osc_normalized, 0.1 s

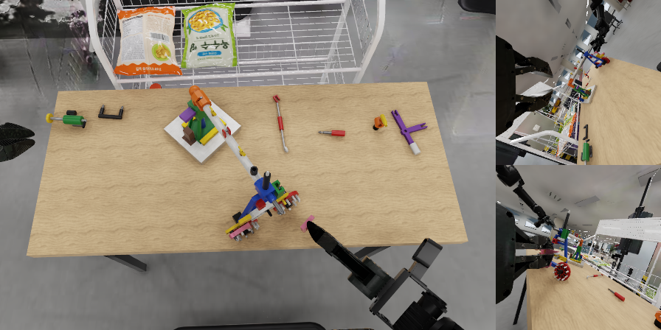R 325 -124 111, 72 69 -9, 17 -30 -94, 8. L 476 400 240, 35 -91 -23, 77 42 -49, 31. Camera 157 10 846, 38 -2 -92, -3 -100 0

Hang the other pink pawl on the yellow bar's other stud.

[0.014, 0.042, -0.002, 0.083, 0.002, -0.060, 1.00, 0.000, 0.000, 0.000, 0.000, 0.000, 0.000, 0.34]
